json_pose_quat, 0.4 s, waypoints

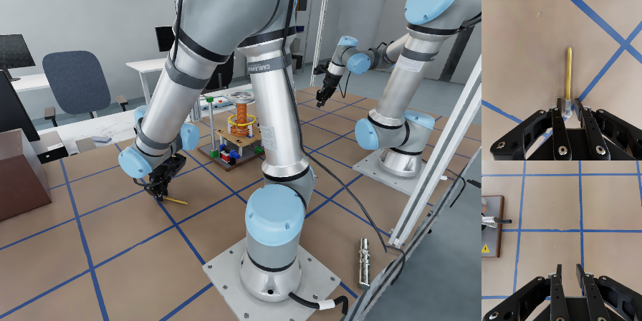R 440 -426 157, 26 1 -97, 3 -100 0, 29. L 451 462 19, 4 4 -100, -58 81 1, 28. Camera -235 641 579, 66 -52 -54, -63 -78 -1
{"right": {"position": [0.440, -0.426, 0.157], "rotation": [0.002, -0.992, -0.013, -0.129], "gripper": 0.029}, "left": {"position": [0.451, 0.462, 0.019], "rotation": [0.027, -0.305, 0.952, 0.012], "gripper": 0.028}}

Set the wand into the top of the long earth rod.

{"right": {"position": [0.440, -0.426, 0.158], "rotation": [0.002, -0.991, -0.013, -0.130], "gripper": 0.028}, "left": {"position": [0.451, 0.461, 0.015], "rotation": [0.026, -0.305, 0.952, 0.011]}}
